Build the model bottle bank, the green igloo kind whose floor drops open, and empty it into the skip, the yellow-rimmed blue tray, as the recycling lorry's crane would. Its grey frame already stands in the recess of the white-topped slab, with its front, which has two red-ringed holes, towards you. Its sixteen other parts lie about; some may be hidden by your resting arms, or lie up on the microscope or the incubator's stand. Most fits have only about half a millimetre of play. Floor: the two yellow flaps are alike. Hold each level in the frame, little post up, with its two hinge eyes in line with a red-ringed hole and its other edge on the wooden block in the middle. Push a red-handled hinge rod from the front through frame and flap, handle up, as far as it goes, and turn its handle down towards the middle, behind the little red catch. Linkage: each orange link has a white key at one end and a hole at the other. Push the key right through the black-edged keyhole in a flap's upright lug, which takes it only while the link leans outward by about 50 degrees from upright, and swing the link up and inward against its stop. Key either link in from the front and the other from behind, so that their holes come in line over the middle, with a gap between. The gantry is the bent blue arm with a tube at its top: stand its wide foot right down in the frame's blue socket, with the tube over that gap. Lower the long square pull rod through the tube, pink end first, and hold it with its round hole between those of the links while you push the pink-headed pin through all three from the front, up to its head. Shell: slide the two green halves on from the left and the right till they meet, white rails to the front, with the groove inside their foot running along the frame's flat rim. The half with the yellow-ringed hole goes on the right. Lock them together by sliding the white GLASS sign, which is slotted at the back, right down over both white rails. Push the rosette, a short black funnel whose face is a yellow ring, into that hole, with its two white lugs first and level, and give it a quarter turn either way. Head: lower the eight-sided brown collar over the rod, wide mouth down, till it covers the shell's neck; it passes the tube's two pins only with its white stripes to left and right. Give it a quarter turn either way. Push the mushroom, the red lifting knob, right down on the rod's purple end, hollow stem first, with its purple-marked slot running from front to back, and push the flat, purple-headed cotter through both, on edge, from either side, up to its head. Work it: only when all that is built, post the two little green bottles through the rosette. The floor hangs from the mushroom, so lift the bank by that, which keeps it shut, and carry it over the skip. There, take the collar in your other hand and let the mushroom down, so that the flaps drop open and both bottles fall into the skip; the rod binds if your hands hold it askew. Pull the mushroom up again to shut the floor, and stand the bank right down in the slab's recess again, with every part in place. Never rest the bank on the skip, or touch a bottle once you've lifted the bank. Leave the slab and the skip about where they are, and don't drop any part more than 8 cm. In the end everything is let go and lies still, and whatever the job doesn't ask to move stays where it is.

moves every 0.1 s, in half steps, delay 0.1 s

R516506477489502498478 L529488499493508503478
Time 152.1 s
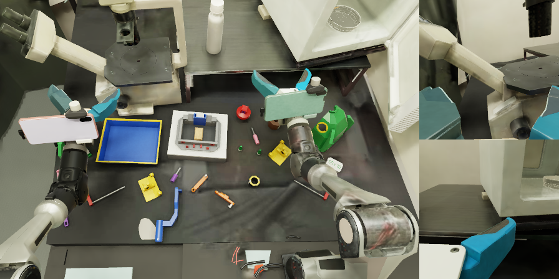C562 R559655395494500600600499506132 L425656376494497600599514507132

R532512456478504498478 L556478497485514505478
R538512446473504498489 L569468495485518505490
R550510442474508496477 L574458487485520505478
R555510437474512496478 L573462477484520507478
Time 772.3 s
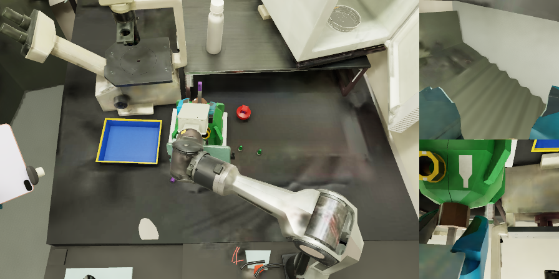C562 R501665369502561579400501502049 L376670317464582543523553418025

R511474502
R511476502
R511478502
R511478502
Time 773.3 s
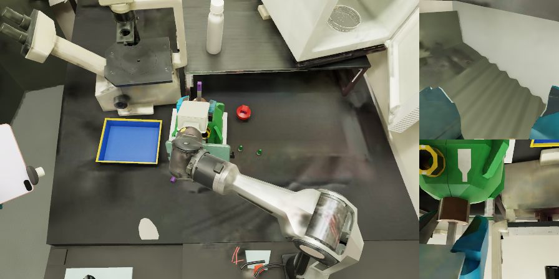C562 R501663369503561579400500503049 L376670317464582543523553418025

R504490500
R504490500
R504490500
R504490500
R504490500
R504490500
R504492500
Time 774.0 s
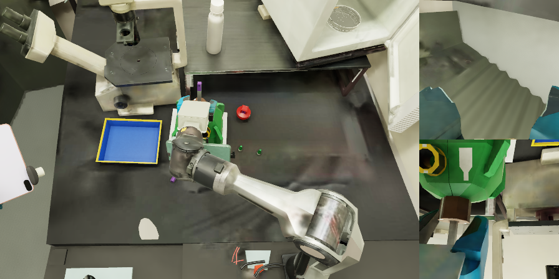C562 R501663369503561579400500503049 L376670317464582543523553418025

R502496501
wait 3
R500494496
R499490490
R502484482
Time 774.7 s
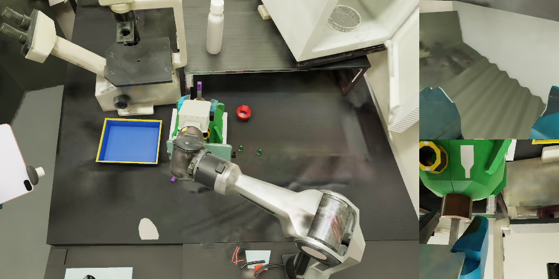C562 R502662369503561579400500504049 L376670317464582543523553418025

R499480476
R498478473
R498478473502498501500
R498486480
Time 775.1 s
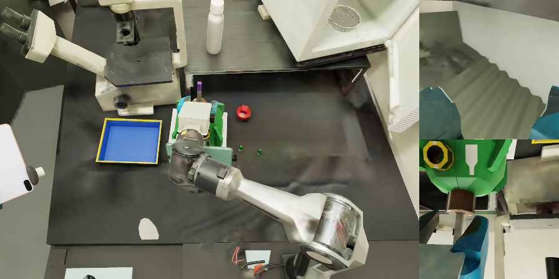C562 R502658365503560580400500504049 L376670317464582543523553418025

R499496490
R502504497
R504506498
R504506498
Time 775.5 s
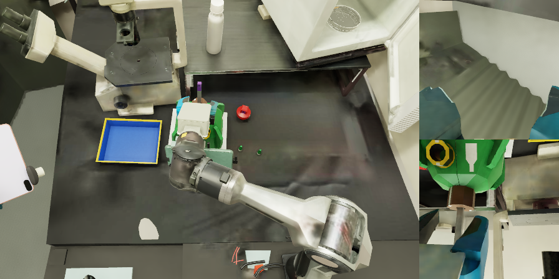C562 R501656363502559580400499503049 L376670317464582543523553418025

R503506499
R503506499
R503506499
R503506499
R503506499
R503506499
R501504498
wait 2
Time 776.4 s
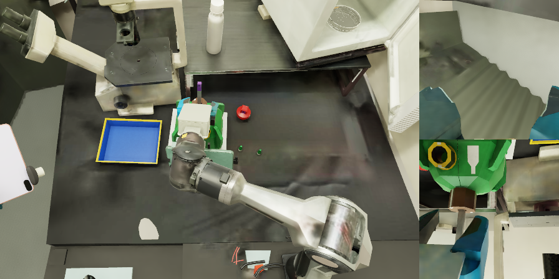C562 R502657363502560580400500503049 L376670317464582543523553418025

hold
R501484491500488496500
R501468479500474488500
R504450463505454477500
R503440450507440469500
R504440439513428459500
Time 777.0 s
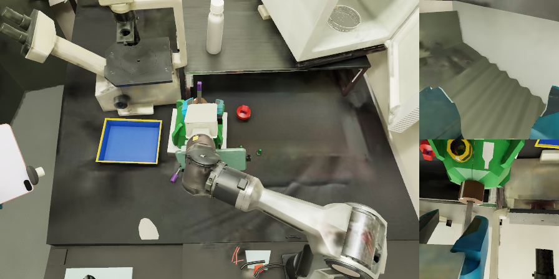C562 R505651360496558581401509489049 L376670317464582543523553418025

R510440434519422453500
R515450434527420448500
R516456435531422446500
R513470440536426445500
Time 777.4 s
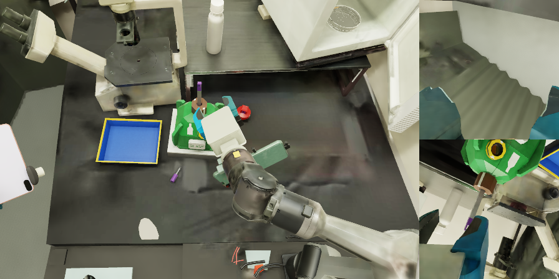C562 R510641350477553582419536454049 L376670317464582543523553418025

R511478444540428442500
R509488451543434442500
R507492455547436439500
R501498461551440440500
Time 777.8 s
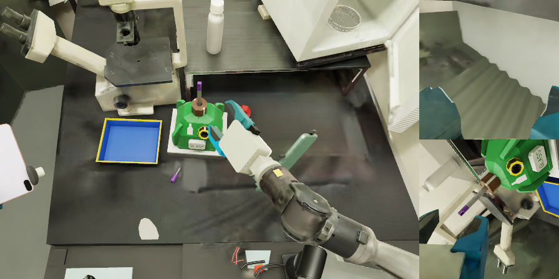C562 R514637341462546580459569441049 L376670317464582543523553418025

R496502465554444439500
R487506471554448439500
R481508477555450437500
R477510484555454437500
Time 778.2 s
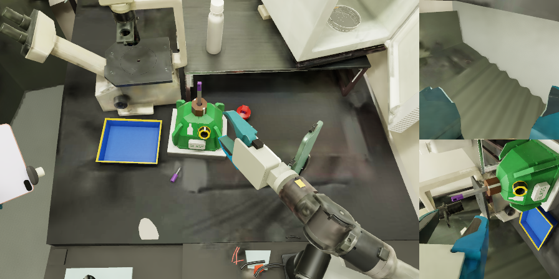C562 R516639337453539579506591459049 L376670317464582543523553418025

R472510488558454437500
R469512497558458437500
R466512505558458437500
R462516516558460437500
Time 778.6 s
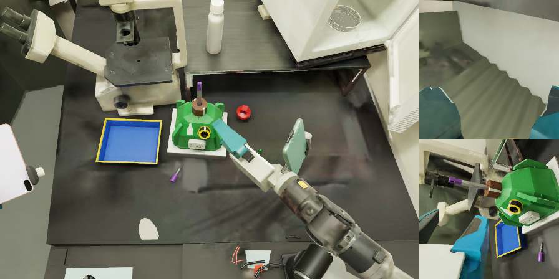C562 R514642336447534578548588494049 L376670317464582543523553418025

R461522525559460435500
R459534540556462436500
R460540550557466434500
R470524538538478458500
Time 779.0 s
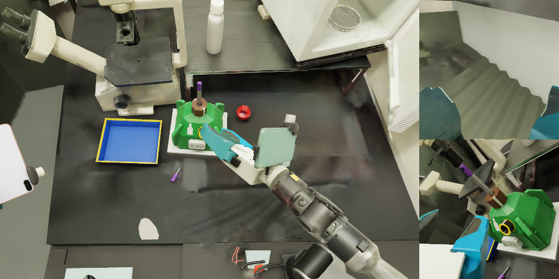C562 R509647340444530577575559532049 L376670317464582543523553418025

R479508520520486479500
R489494507507494497500
R490490505
R491492506
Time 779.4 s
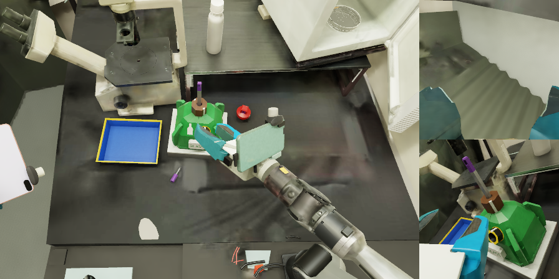C562 R507651343443531576580541544049 L376670317464582543523553418025

R492492505
R492492505500500507500
R492492505499500506500
R491492504499500506500
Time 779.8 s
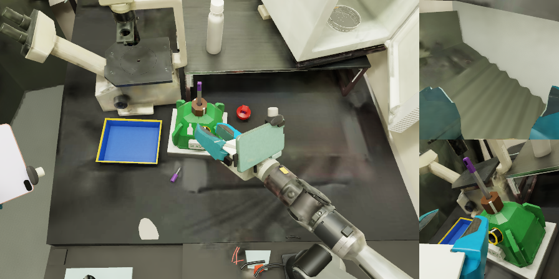C562 R507651343443530576580540544049 L376670317464582543523553418025

R491494504
R491494504
R491494504
R491494504499500506500
R491494504499500506500
R487504520509492494500
R485516536518486483500
R482524548525482475500
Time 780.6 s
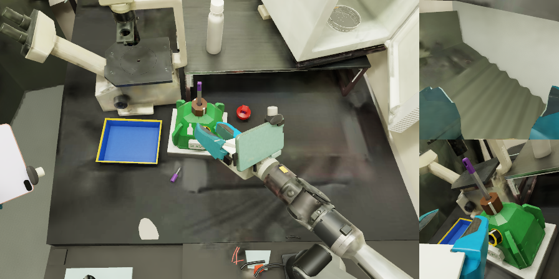C562 R507652345443530576581537546049 L376670317464582543523553418025

R481528547527478472500
R485534559528476470500
R492538575533474469500
R495530570529478476500
